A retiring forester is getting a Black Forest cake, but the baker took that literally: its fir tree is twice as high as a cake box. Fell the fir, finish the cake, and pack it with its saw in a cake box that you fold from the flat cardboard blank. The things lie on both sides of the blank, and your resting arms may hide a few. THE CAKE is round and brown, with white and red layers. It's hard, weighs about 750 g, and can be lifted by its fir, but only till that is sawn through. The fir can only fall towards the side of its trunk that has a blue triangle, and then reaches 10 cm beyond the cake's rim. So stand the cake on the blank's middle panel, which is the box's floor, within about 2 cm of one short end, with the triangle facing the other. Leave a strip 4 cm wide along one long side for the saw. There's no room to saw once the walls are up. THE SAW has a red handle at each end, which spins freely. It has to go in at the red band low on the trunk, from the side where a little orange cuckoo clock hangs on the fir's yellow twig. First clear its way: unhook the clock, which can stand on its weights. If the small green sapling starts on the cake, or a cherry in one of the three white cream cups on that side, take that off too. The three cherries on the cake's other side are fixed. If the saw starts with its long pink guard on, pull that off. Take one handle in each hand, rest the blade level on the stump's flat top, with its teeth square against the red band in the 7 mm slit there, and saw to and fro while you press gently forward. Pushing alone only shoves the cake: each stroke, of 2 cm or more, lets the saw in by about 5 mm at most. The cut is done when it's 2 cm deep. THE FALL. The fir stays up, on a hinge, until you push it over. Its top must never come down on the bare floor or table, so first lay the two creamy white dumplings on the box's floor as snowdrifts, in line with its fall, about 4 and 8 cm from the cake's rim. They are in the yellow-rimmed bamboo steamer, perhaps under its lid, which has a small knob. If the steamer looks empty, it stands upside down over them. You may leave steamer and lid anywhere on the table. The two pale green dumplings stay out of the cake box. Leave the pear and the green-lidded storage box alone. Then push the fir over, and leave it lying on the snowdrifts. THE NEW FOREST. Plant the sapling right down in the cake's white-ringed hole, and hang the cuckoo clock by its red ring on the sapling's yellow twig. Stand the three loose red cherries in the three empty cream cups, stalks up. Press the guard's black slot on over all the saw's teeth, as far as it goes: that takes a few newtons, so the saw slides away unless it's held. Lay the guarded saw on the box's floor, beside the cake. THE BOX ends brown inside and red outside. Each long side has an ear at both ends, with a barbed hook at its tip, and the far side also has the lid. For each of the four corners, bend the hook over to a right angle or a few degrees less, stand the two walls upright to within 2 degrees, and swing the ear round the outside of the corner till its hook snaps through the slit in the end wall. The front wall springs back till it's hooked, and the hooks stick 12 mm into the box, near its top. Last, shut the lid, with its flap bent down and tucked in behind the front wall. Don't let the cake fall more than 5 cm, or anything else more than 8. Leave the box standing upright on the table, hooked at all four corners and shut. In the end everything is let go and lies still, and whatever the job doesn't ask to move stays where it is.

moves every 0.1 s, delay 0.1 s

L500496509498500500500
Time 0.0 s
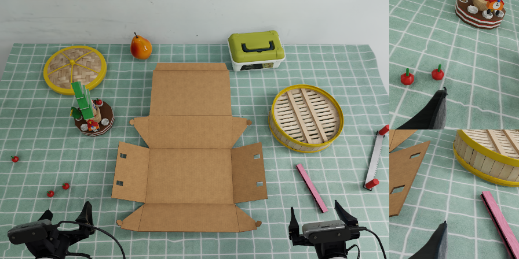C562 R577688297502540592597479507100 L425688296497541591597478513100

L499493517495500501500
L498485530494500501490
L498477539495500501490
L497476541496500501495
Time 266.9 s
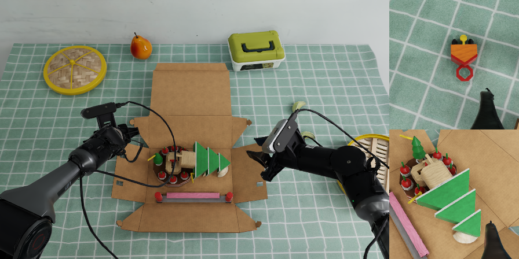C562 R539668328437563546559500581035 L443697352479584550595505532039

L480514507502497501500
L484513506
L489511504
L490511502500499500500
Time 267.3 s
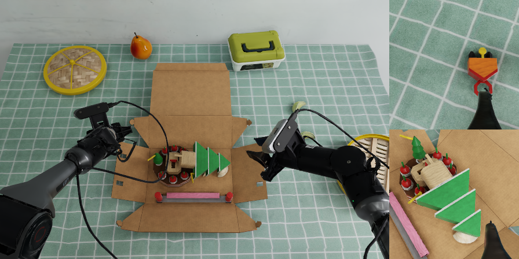C562 R539668328437563546559500581035 L438699354477582552594504535040

L490511501
L490511501500499501500
L490511501
L490511501
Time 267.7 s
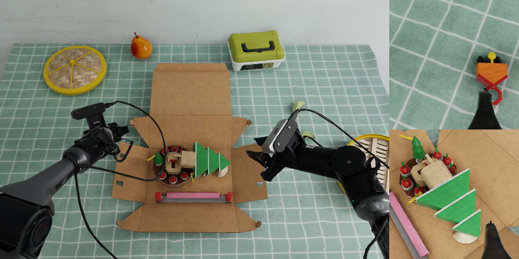C562 R539668328437563546559500581035 L435700355476582552593504536040

L492510500
L495509500
L497508499
L498508499
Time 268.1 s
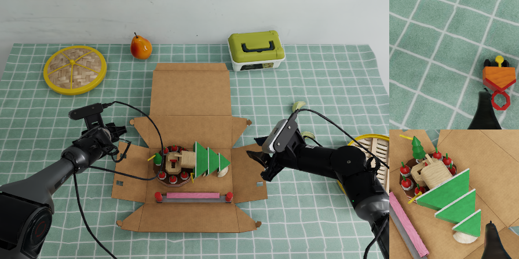C562 R539668328437563546559500581035 L433701355475582552593505536040

L498508499
L498508499
L498506499
L499503500
hold
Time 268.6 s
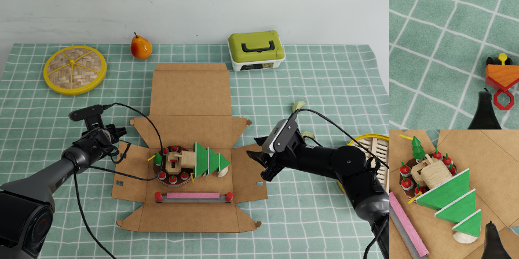C562 R539668328437563546559500581035 L433703355476582552593505536040

hold
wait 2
L498506504501499499500
L497511508
L496515511501499498500
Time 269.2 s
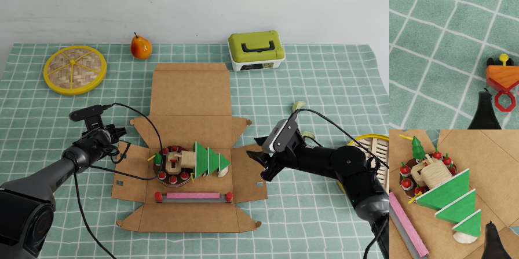C562 R539668328437563546559500581035 L433704356476582552593505536040

L496515511
L497512511501499498500
L498508511
L498505510502500498500
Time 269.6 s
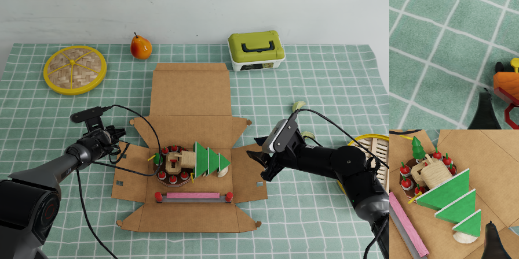C562 R539668328437563546559500581035 L431710358476583551593504537040

L499504509
L499503509
L499504509502499499500
L499503509
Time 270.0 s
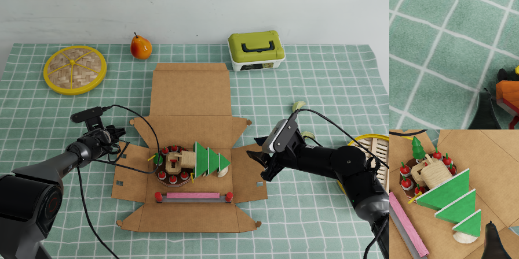C562 R539668328437563546559500581035 L430713360478583551593502537040

L499501507
L500499506
L500499504
L500499503
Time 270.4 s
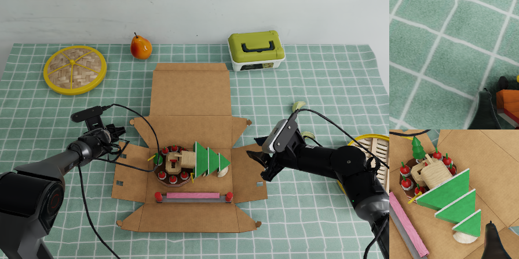C562 R539668328437563546559500581035 L430714361478582552593501538040

L501499502
L501499502
L500499502
hold
hold
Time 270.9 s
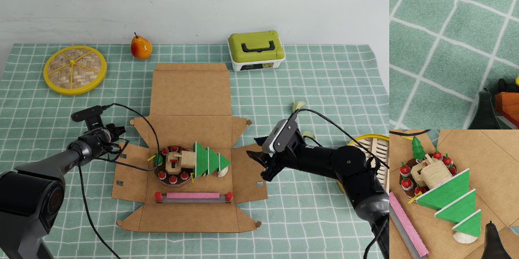C562 R539668328437563546559500581035 L430714362478582553593501538040

L500499500500500499495
L500499500500500499495
L500500500500500499490
L501500500500500500490
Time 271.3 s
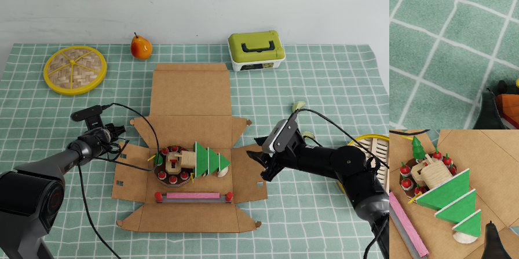C562 R539668328437563546559500581035 L430714362478582553593501538034

L501500500500500500490
L500499500500500500490
L500500500500500500495
L501500500500500500495
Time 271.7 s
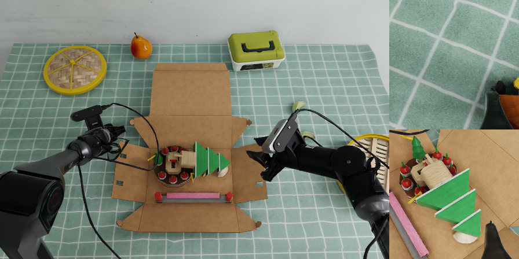C562 R539668328437563546559500581035 L430714362478582553593501538030

L501490500500500500495
L500481500500500500505
L500474499
L498470499
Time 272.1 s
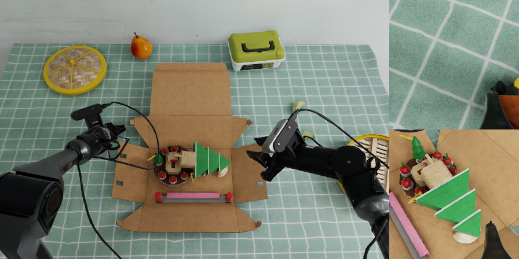C562 R539668328437563546559500581035 L431712362479583553593500537030

L497479499
L497488498
L498494498
L498495498
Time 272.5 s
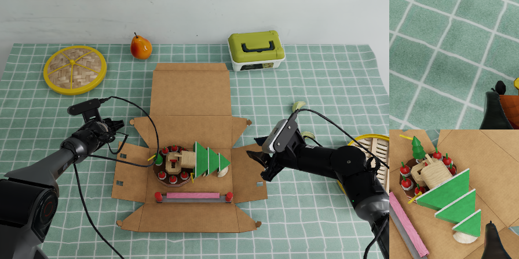C562 R539668328437563546559500581035 L431706362480583553593500537030

L498495499
L498495499
L498496499
L499498500
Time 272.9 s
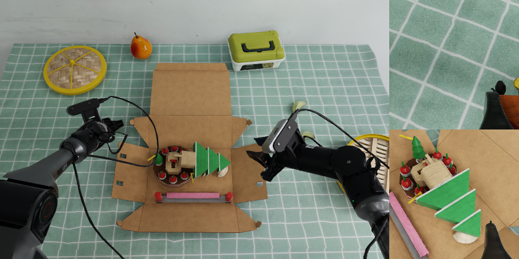C562 R539668328437563546559500581035 L430706362479582553593500538030

hold
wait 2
L504497495500496495500
L509494489499491490500
L513492484498487486500
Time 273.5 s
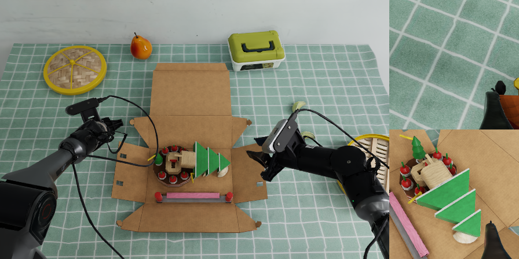C562 R539668328437563546559500581035 L431704361479583552592498540030

L515493481497486484500
L517493481497486483500
L518494481497485482500
L517494481497485482500
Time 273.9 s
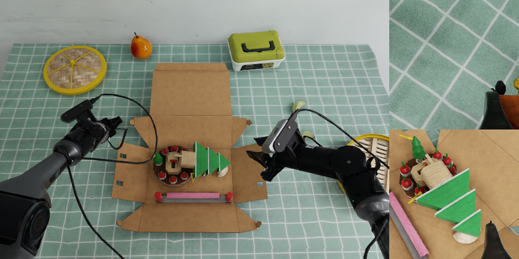C562 R539668328437563546559500581035 L434701356485587547582484555030

L516495480497485482500
L515496480496485481500
L514497479496484481500
L513497479496484481500
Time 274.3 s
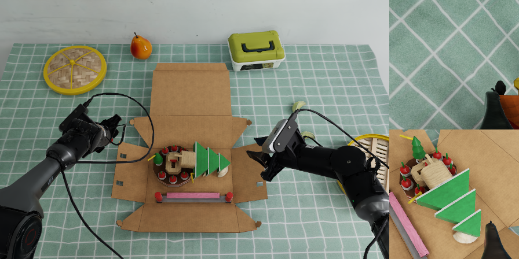C562 R539668328437563546559500581035 L440698351496590543567470568030

L511497480496483482500
L510498481496483482500
L511498481495484482500
L511498481495484481500
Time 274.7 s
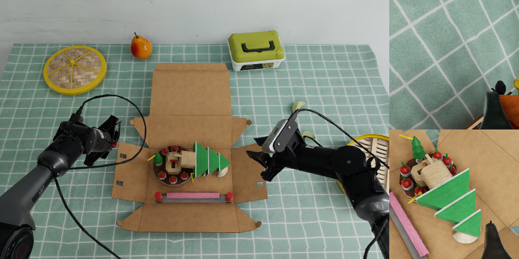C562 R539668328437563546559500581035 L444695345507591541546461580030

L511498482495484481500
L511499482495484482500
L511499483495484482500
L511500483495483482500
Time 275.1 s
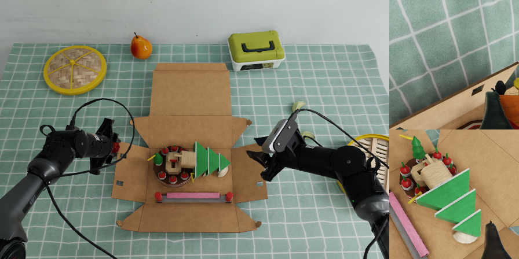C562 R539668328437563546559500581035 L448693339518590539523458588030

L511501484494483481500
L512502485494484481500
L513502486494484482500
L513503487494484482500
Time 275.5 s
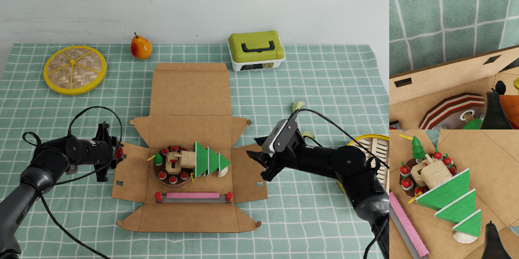C562 R539668328437563546559500581035 L452692335530587538498460592030

L513504488494483482500
L512505490494483482500
L512505492494483482500
L512506493494482482500
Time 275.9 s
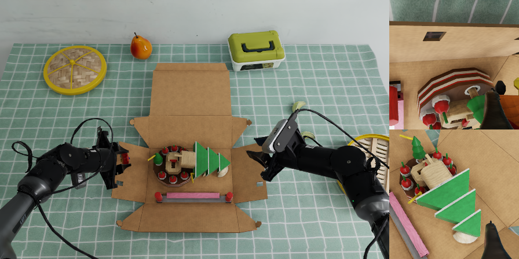C562 R539668328437563546559500581035 L458692330540583538476470592030

L512507494494482483500
L512509494494482484500
L512510494493482484500
L512514493493481485500
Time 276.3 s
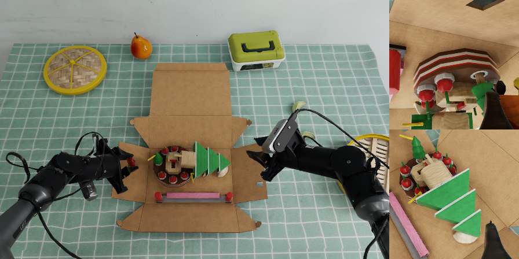C562 R539668328437563546559500581035 L462693328549577541454483587030

L511515492493482487500
L506513494495487492500
L505512497496490495500
L505511499496492497500
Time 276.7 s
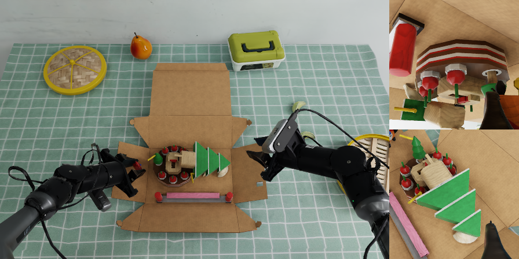C562 R539668328437563546559500581035 L466696326552573545438496578030

L504512498496494498500
L503512500497496499500
L503512501497498500500
L504512502497499501500
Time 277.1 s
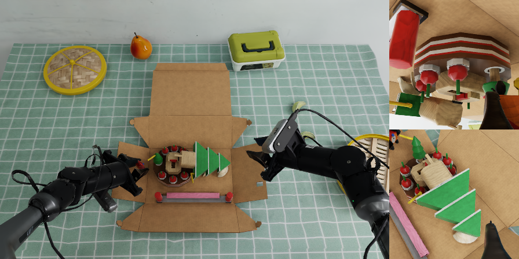C562 R539668328437563546559500581035 L468697327552571547434499575030

L504511503498499502500
L503508504
L501506503
L499506501
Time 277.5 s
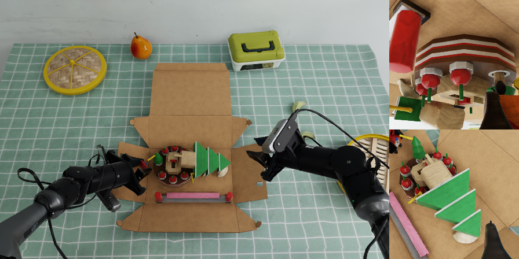C562 R539668328437563546559500581035 L470698327552572546434500575030

L499507500
L498507500
L498507500
L499505500
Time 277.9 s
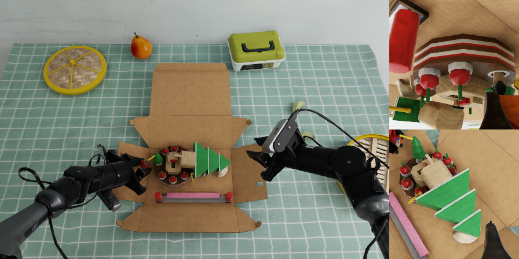C562 R539668328437563546559500581035 L469698328551572546433500574030

L499504500
L500502499
hold
hold
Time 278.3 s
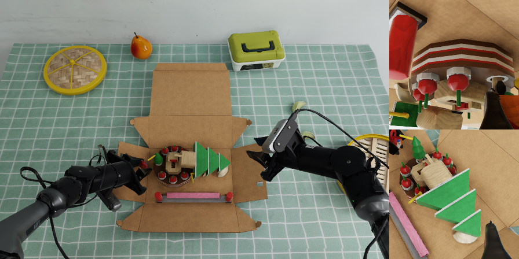C562 R539668328437563546559500581036 L469699328550573546433499574030

hold
L501501502
L502501504
L503500506
L505499508
L506499508
L507499508
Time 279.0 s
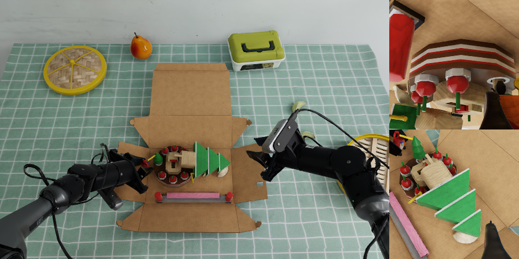C562 R539668328437563546559500581035 L470700329550574545433499575030

L505499506
L504499505
L505499506
L504498505
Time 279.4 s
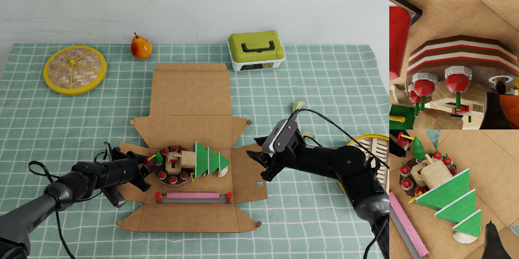C562 R539668328437563546559500581035 L472701330550574545433499575030

L502498504
L501498503
L501498503
L502498503
L501498503
L501498502
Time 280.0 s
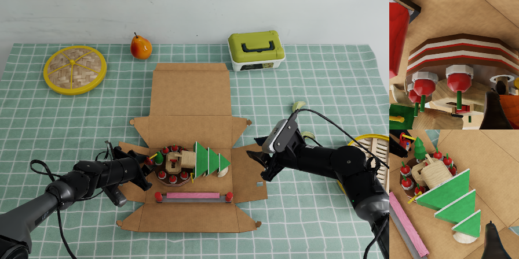C562 R539668328437563546559500581035 L472701331550574546433499575030

L501498502
L501499501
hold
hold
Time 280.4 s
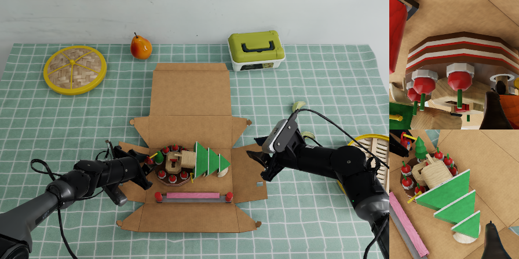C562 R539668328437563546559500581035 L473700331550573546433499574030

hold
L499498500
L498497500
L497496500
L496495500
L497496499
L498496499
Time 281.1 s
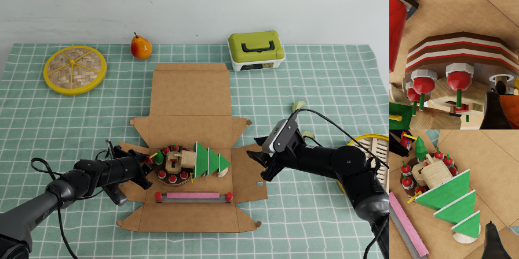C562 R539668328437563546559500581035 L472700332550574546433500574030

L498496499
L498496499
L499496498
L500497498
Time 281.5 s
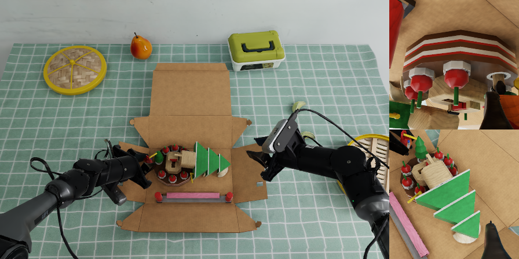C562 R539668328437563546559500581035 L472700332550573546433499574030

L500499498
hold
hold
hold
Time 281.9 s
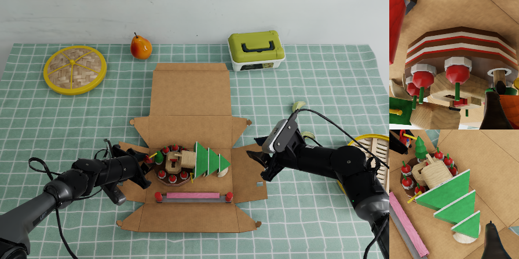C562 R539668328437563546559500581036 L472699332550573546433499574030

hold
L501501500
L503501502
L505501503
L505501504
L506502505
L506503505
L504504505
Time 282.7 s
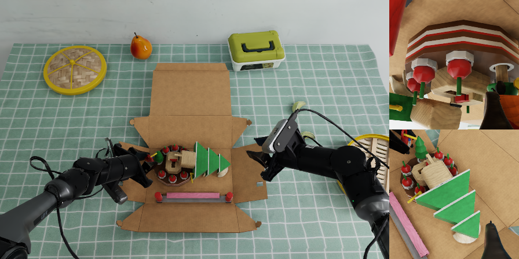C562 R539668328437563546559500581035 L473698332551573546433500575030

L502504504
L500504503
L500503503
L500503503
L500503503
L500502503
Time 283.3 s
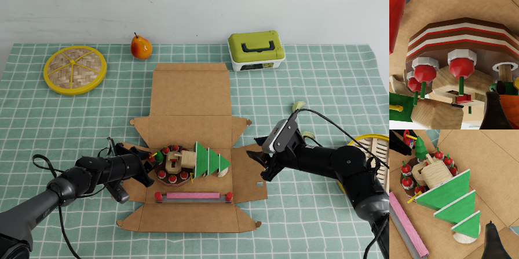C562 R539668328437563546559500581035 L474699333551573546434500575030

L500501502
hold
hold
hold
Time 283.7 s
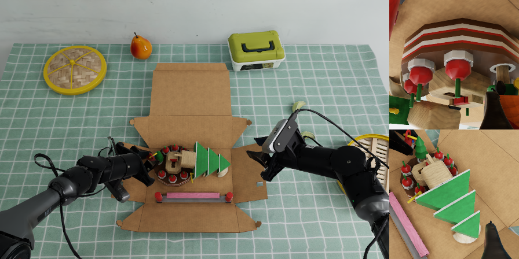C562 R539668328437563546559500581035 L474699333550573546433500574030

L500503500
L500505500
L500504500
L500502499
L499502498
L499502498
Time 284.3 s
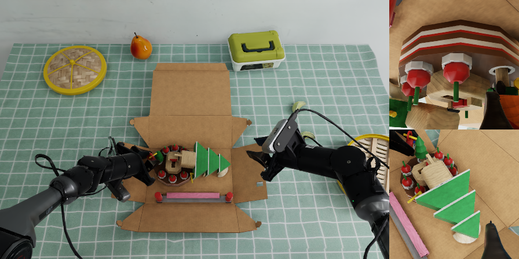C562 R539668328437563546559500581035 L474700334550573546433499574030

L499502498
L499502498
L499501499
hold
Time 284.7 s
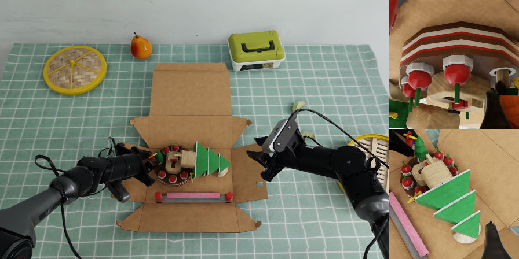C562 R539668328437563546559500581035 L474700334550573546433499574030

L500500500499500499514
L500500500500500499510
hold
hold
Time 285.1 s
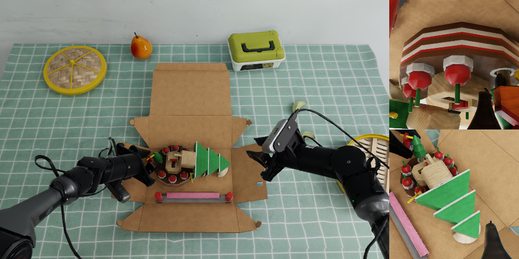C562 R539668328437563546559500581035 L474700334550573546433499574040

hold
hold
L497496496
L493491494
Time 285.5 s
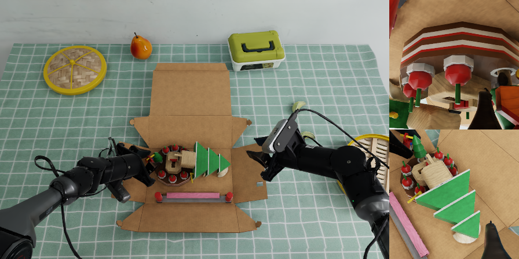C562 R539668328437563546559500581035 L474700333551573546433500574040

L488484490
L485477487
L487479487
L489482489
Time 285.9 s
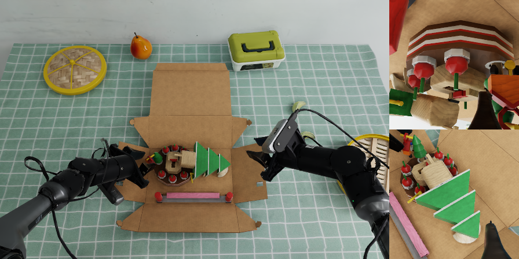C562 R539668328437563546559500581035 L471696331551573546433500574040

L494489493
L497493496
L498496498
L499497500
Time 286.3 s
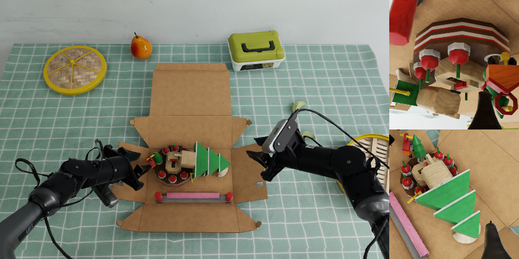C562 R539668328437563546559500581035 L469693329551573545433501574040

L499497500
L499497500
L499497500
hold
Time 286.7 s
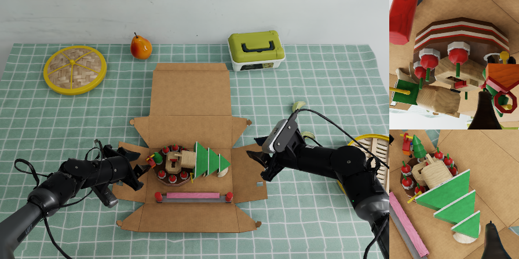C562 R539668328437563546559500581035 L469693329551573546433500574040

hold
hold
hold
L506501498
L512502497
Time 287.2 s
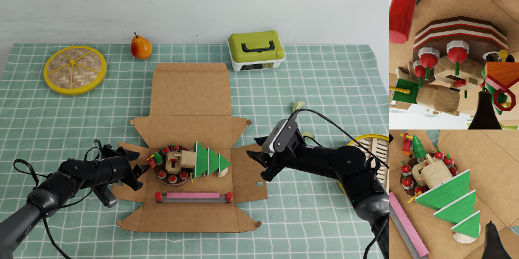C562 R539668328437563546559500581035 L468692328551573546433500574040

L510502498
L510502499
L509502500
L507501500
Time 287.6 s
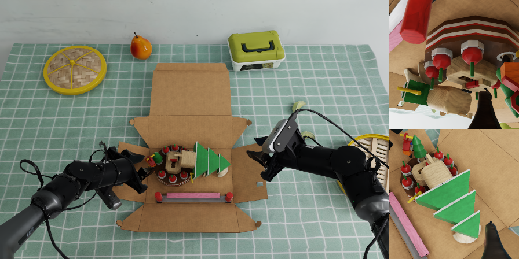C562 R539668328437563546559500581035 L472693327552573544435501576040

L506501500
L505501499
L505501498
L506500498
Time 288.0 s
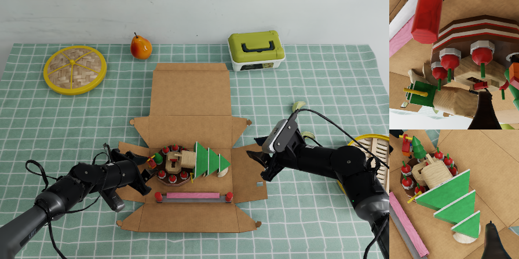C562 R539668328437563546559500581035 L474693326552573544434500576040

L506499498
L507499497
L505500497
L504500498
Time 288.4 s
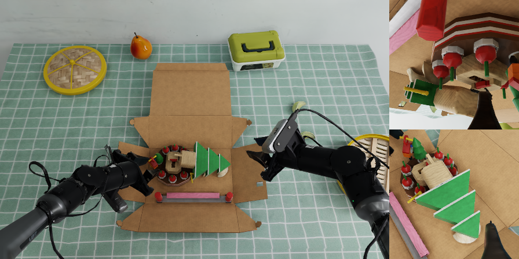C562 R539668328437563546559500581035 L475693325551573546432500574040

L504500498
L504500498
L504500498
L504500498
L504500498
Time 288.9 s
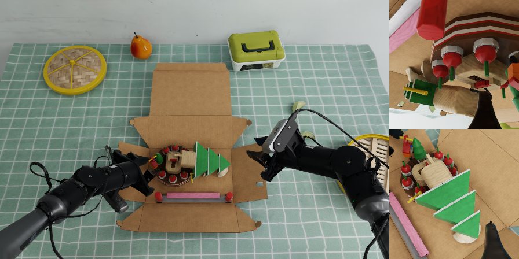C562 R539668328437563546559500581036 L475693325550573547432500573040

L503500498
L503500498
L502500498
L502500498
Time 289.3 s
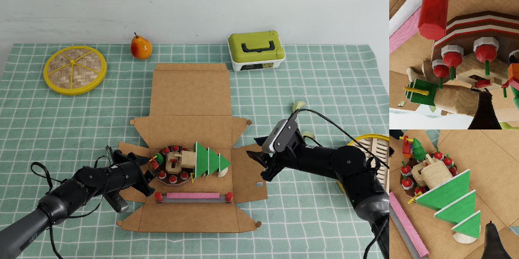C562 R539668328437563546559500581035 L475693325550573547432499574040

hold
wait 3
L496500500
L492499501
L489494498
